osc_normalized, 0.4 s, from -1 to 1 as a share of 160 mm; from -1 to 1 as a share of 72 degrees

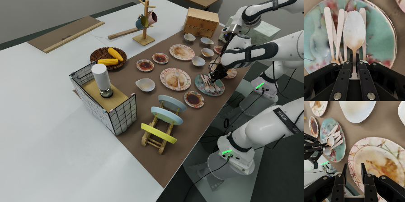R 401 -125 121, -20 61 -76, 23 -73 -65, 30. L 328 109 48, 0 0 -100, -70 -71 0, 8. Camera 263 988 723, 31 -50 -81, -74 -66 11

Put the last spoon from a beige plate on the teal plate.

[0.000, 0.000, 0.000, 0.000, 0.000, 0.000, 0.32, -0.003, 0.005, 0.007, 0.000, -0.003, 0.002, 0.53]
